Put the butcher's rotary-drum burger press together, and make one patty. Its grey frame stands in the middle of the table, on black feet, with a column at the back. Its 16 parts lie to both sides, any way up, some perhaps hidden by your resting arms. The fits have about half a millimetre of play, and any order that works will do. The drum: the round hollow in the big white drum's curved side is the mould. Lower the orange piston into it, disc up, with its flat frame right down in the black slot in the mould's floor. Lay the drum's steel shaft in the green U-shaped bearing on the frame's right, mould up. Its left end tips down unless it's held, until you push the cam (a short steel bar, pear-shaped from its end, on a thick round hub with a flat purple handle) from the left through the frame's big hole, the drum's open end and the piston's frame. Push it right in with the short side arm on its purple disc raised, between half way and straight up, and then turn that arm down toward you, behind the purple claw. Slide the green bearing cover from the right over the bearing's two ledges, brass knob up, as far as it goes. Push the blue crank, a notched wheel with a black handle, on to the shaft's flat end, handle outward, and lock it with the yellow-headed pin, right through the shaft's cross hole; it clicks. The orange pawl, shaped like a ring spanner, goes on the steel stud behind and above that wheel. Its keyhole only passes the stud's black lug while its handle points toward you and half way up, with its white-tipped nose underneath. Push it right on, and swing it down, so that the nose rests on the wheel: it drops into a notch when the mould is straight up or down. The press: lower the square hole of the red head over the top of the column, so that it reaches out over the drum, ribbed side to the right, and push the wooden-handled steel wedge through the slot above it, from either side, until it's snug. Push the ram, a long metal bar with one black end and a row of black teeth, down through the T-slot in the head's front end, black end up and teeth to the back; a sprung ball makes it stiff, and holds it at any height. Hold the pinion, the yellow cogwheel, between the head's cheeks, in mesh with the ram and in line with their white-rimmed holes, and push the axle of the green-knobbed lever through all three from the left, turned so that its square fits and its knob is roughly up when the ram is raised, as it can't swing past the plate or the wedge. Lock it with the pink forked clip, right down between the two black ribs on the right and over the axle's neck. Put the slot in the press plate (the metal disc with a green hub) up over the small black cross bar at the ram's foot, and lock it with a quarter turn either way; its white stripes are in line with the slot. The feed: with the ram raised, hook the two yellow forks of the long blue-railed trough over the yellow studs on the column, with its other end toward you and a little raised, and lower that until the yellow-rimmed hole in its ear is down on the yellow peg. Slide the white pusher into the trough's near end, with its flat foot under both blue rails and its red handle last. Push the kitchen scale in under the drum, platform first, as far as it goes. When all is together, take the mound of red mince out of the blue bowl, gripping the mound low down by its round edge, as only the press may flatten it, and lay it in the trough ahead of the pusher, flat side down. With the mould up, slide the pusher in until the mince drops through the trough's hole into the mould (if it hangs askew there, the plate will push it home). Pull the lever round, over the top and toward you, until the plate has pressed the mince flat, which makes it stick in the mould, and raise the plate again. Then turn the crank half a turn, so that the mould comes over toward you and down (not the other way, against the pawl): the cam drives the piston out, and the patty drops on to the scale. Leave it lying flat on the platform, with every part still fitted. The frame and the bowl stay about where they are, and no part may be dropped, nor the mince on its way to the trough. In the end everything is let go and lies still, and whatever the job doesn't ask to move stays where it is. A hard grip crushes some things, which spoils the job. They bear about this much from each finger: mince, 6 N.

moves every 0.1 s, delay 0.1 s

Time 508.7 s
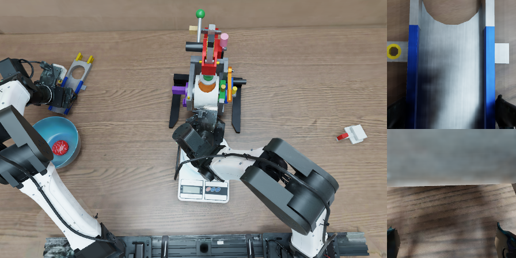C570 R508689331508551586600501490070 L386696356513588546597499475067

L500500499500501500460
R499493494501501501500 L499490500500500500490
R497485487 L499480501
R495479481500500504500 L499470500
R490469478501499507500 L499462501
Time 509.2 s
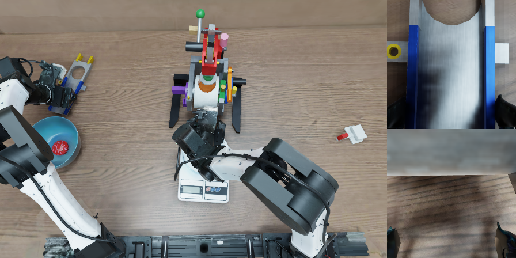C570 R508690329509553584600498491070 L386695355514589543597496475067

R485464471496496512500 L498465503504499501490
R484469463490493514500 L497468505505499502490
R484477451480491515500 L497469506506499503490
R485484440473490516500 L496468506506499503490
R485490431469492516500 L497469506506499503490
